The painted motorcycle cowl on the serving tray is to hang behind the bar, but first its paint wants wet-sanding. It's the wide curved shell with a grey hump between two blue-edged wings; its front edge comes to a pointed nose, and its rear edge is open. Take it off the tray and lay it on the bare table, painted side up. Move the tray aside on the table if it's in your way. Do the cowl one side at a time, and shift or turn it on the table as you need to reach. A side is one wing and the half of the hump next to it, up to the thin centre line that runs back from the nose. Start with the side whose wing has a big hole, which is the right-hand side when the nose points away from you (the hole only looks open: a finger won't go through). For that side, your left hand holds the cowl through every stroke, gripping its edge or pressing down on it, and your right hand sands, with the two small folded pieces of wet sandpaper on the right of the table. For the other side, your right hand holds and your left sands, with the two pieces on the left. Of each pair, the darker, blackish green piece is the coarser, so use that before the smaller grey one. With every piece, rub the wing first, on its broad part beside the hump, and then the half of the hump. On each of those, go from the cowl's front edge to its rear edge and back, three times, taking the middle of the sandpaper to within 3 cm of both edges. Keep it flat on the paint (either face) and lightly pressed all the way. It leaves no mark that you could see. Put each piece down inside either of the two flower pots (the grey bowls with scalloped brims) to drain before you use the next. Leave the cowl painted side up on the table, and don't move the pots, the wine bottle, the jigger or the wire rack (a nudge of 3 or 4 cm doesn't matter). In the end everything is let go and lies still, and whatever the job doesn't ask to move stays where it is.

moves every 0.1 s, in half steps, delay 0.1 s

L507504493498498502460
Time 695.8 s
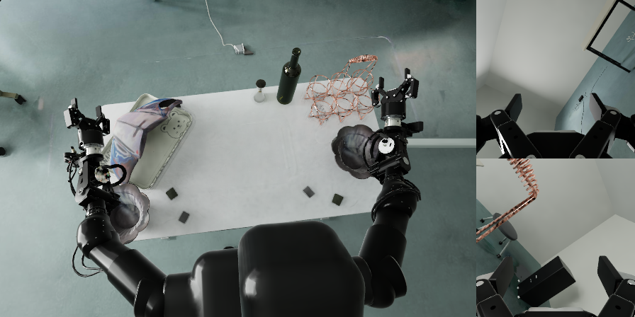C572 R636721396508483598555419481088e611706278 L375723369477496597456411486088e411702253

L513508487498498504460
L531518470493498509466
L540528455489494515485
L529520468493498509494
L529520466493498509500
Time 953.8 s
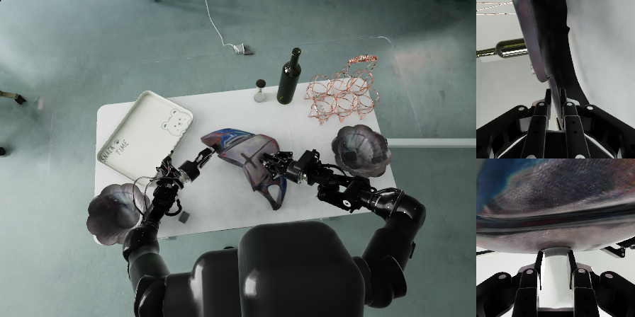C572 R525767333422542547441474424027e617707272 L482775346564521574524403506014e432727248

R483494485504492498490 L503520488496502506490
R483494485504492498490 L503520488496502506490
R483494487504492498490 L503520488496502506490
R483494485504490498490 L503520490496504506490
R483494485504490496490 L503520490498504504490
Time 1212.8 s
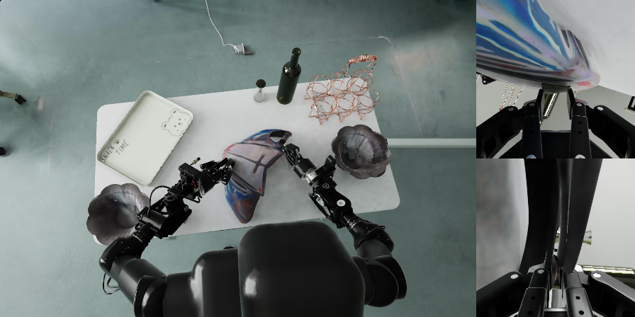C572 R546778352443519580494402519010e604731252 L496773329563538567577462449033e420721240

R503518492 L519490490503504510490
R503518492 L519492492501504508490
R503518492 L519492492501506508490
R503518492 L519492492501506506490
R503518492 L519492490502504504490
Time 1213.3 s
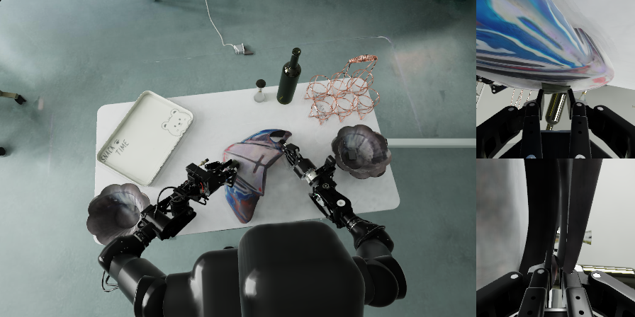C572 R546778352443519580494402519010e604731252 L500771327563542565578471445033e420721241

R503518492 L517494491502504504490
R503518492 L521494490500504504490
R503518492 L521494492500504504490
R503518492 L523492490502506502490
R503518492 L521494490502504504490
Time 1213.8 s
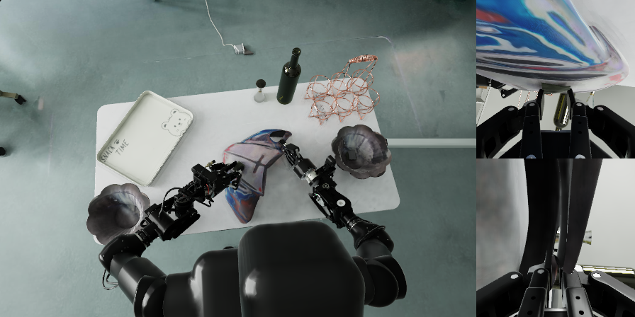C572 R546778352443519580494402519010e604731252 L505770325563544564577475441033e420721242

R503518492 L521494490501504506490
R503518492 L521494488502506504490
R503518492 L521494490504504504490
R503518492 L519496492504502504490
R503518492 L521494490504504504490
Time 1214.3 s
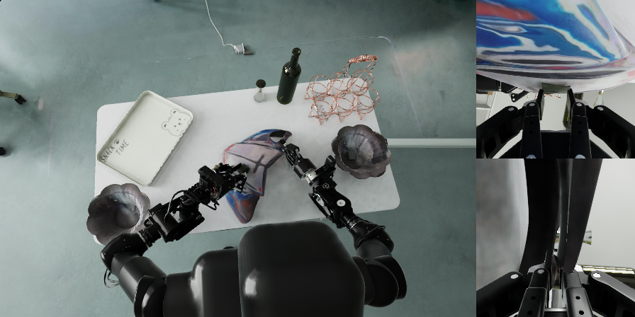C572 R546778352443519580494402519010e604731252 L509769322563546563576481438033e421721244

R503518492 L519496490504504504490
R503520492 L519496490504504504490
R503518492 L519496490503504506490
R503518492 L521496490505504506490
R503518492 L521496490506504504490
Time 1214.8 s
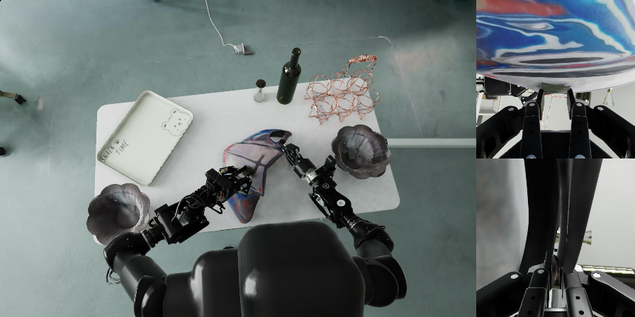C572 R546778352443519580494402519010e604731252 L514768319562547563575488435033e423722245

R503518492 L519498492504504504490
R503518492 L519498492504504504490
R503518492 L519498490504504502490
R503518492 L519498490502504502490
R503518492 L517498491502502504490
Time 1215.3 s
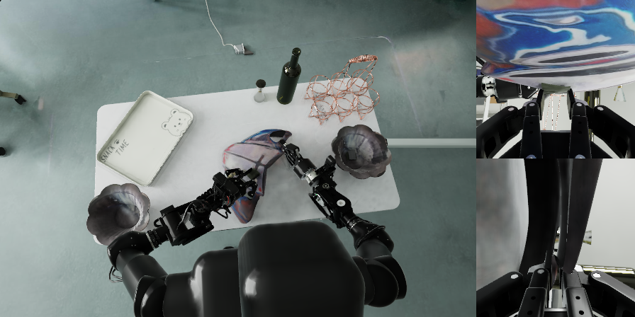C572 R546778352443519580494402519010e604731252 L518767317563546562572494431033e424723246

R503518492 L519498492501504506490
R503518492 L517498491501504506490e506494521
R503518492 L512500495502502504490e504492518
R503518492 L510500495505502510490
R503518492 L510502495507500517490
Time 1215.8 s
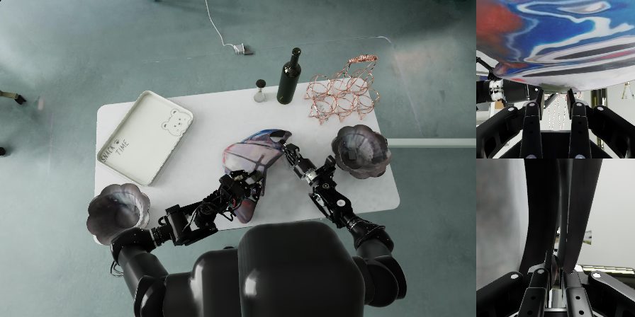C572 R546778352443519580494402519010e604731252 L522767315562549562571500430033e426722249

R503518492 L513502493507500517490
R503518492 L513504493509500517490
R503518492 L511506493503500510490
R503518492 L508506495
R503518492 L500506498
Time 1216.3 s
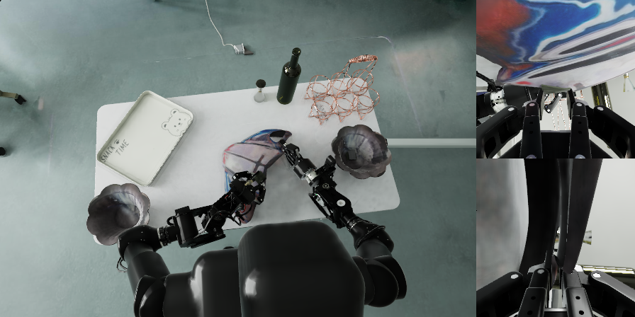C572 R546778352443519580494402519010e604731252 L524767314555552566570514430033e430724251

R503518492 L498506500
R503518492 L498506500
R503518492 L498506500
R503518492 L496506502
R503518492 L496506502
R503518492 L496506502
R503518492 L496506502
R503518492 L496504502
R503518492 L496504502
R503518492 L496504502
R503518492 L496504502
R503518492 L496504502
R503518492 L492504503498496498490
R503518492 L487502507499492494490
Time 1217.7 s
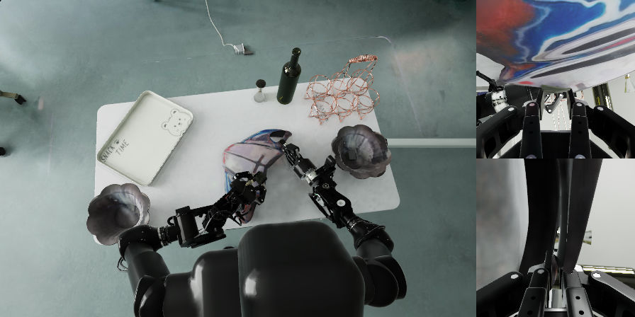C572 R546778352443519580494402519010e604731252 L524767314555552565570513430033e430724251

R503518492 L481504510497490490490
R503518492 L475504516495492488490
R503518492 L468504519497494490490
R503518492 L464504521499492494490
R503518492 L466506521496492498490
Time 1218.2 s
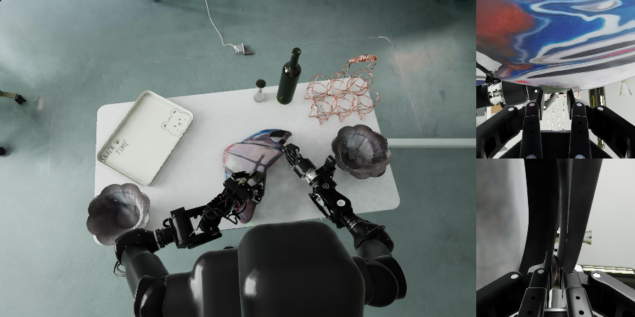C572 R546778352443519580494402519010e604731252 L522767315558548565573504432033e428724248

R503518492 L468504519496492498490
R503518492 L468506521496492498490
R503518492 L468506521496492498490
R503518492 L466508521496492498490
R503518492 L464508521494492496490
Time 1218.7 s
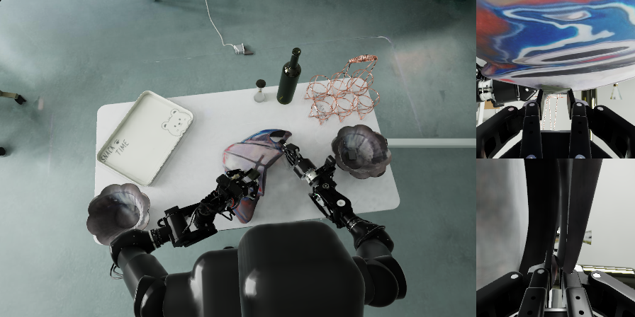C572 R546778352443519580494402519010e604731252 L518767317558548565575497434033e425723247

R503518492 L462510521494492496490
R503518492 L462510523496492498490
R503518492 L466508519496492496490
R503518492 L466508519496492496490
R503518492 L466510519496492496490
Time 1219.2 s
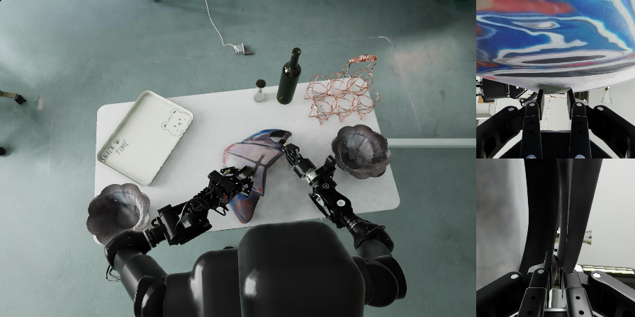C572 R546778352443519580494402519010e604731252 L513768320559548565577490437033e423721246

R503518492 L466510519496492498490
R503518492 L466510519496492498490
R503518492 L466512519498492496490
R503518492 L466512519498490496490
R503518492 L466512517498490498490
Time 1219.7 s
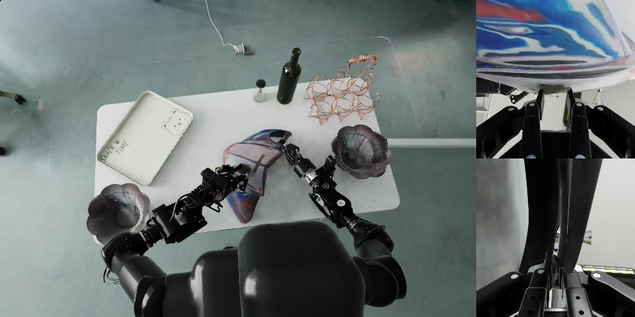C572 R546778352443519580494402519010e604731252 L509769322560546566579484440033e421721244

R503518492 L464512517498492498490
R503518492 L464512517498492498490
R503518492 L464512519500490500490
R503518492 L464514517500492498490
R503518492 L464514517498492496490
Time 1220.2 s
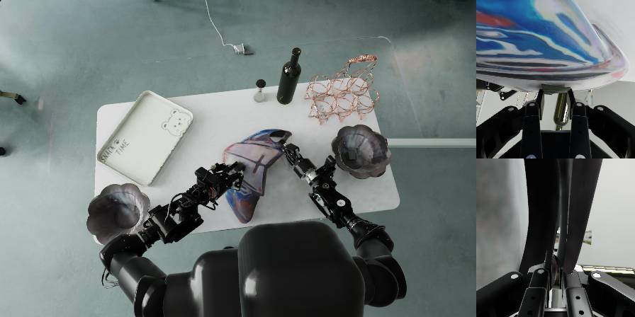C572 R546778352443519580494402519010e604731252 L505770325559544568580480444033e420721243

R503518492 L464514517498490498490
R503518492 L467514515498490496490
R503518492 L467514515499490494490
R503518492 L464516517497490494490
R503518492 L467516515497492492490
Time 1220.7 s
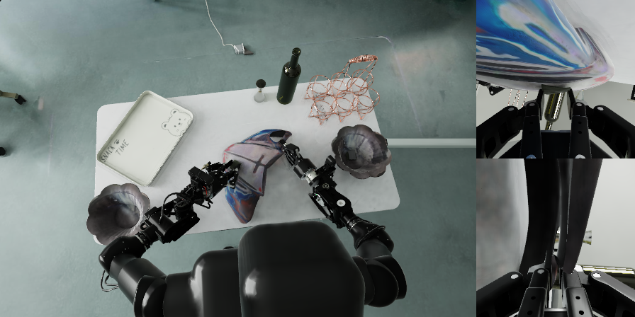C572 R546778352443519580494402519010e604731252 L500772327558541570581474448033e420721241

R503518492 L467516515495492490490
R503518492 L467516513493490487490
R503518492 L469518513493490485490
R503520492 L471518514491492483490
R503518492 L471520512491492485490
